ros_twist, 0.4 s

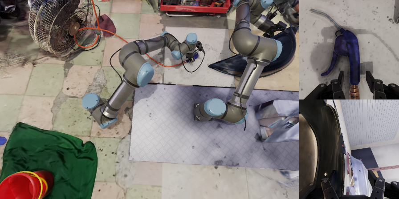R 560 -937 248, -57 -82 -5, -14 4 99, 74. L 467 -307 29, 10 -24 -97, -89 -46 3, 53. Camera -200 5 1067, 26 2 -96, 5 -100 0

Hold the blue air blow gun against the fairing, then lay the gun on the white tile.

right_twist: {linear: {x: 0.017, y: 0.008, z: 0.015}, angular: {x: 0.03, y: -0.06, z: 0.00}}
right_gripper: {position: 0.088}
left_twist: {linear: {x: 0.000, y: 0.001, z: 0.027}, angular: {x: 0.00, y: 0.00, z: 0.00}}
left_gripper: {position: 0.052}
